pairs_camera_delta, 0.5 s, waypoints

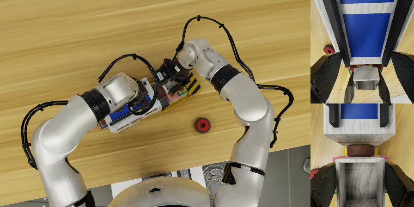R 30 -59 755, -38 38 85, -49 -86 16, 52. L -37 -24 737, 22 5 97, -48 -87 15, 64. Camera 894, 0 -20 -98

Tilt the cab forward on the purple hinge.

R: position x=+49 y=-29 z=-8 rotation rx=+5.9 ry=+10.5 rz=-1.9 grip=-2 | L: position x=-2 y=+0 z=+2 rotation rx=-0.1 ry=-0.3 rz=+0.0 grip=-41
